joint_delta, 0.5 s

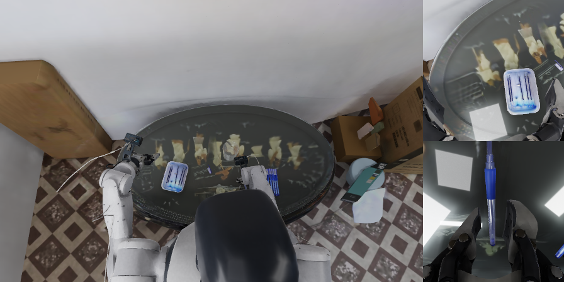R joints -80 -84 70 -81 -84 7 81, 406 -139 18, 17 3 -98, 22 -98 1, 27. L joints 99 -73 -109 -116 55 -22 -62, 458 339 291, 78 -23 -58, -26 -97 4, 126. Camera 19 53 1379, 41 0 -91, 3 -100 2

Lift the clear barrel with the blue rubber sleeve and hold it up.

R505511484512518511487499
